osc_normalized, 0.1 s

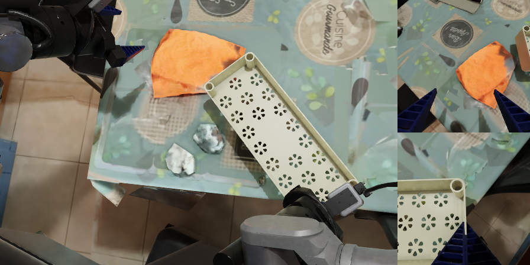R 260 -242 72, 46 -30 -84, -55 -84 0, 2. L 451 263 174, 56 -32 -76, -57 -82 -7, 97. Camera 220 -149 858, 11 26 -96, 37 -90 -20

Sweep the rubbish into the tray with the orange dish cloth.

[-0.031, 0.022, 0.002, -0.003, -0.001, 0.125, 1.00, 0.004, -0.032, -0.028, 0.016, 0.023, -0.042, -0.79]
